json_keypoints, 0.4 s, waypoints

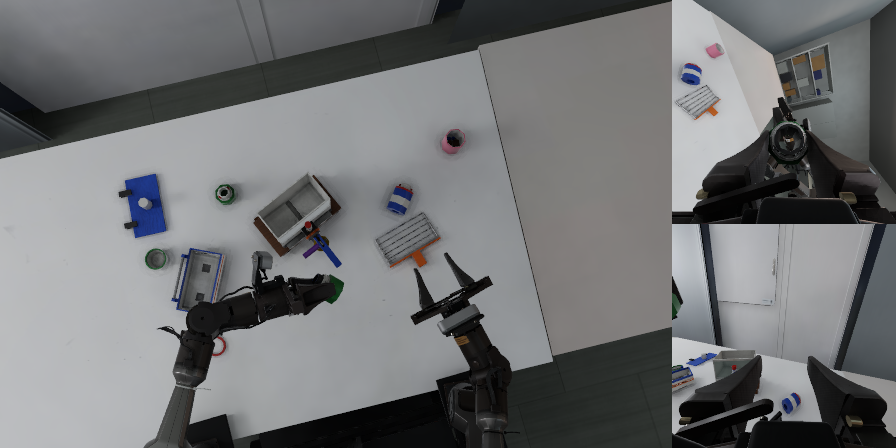R 290 -262 300, 97 26 5, 25 -96 8, 60. L 297 -56 359, 6 -98 -17, -30 -18 94, 45. Camera 237 -64 1499, 15 -3 -99, -22 -98 0
{"right": {"points": [173.8, -292.3, 294.2, 279.7, -223.2, 297.4, 299.7, -300.1, 303.5]}, "left": {"points": [289.4, 62.4, 379.3, 287.0, -61.4, 389.7, 306.5, -49.9, 328.9]}}

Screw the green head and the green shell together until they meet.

{"right": {"points": [167.6, -214.0, 300.5, 230.6, -108.4, 329.8, 280.6, -170.3, 336.7]}, "left": {"points": [289.4, 62.3, 379.5, 293.8, -57.5, 368.8, 299.8, -53.9, 350.1]}}
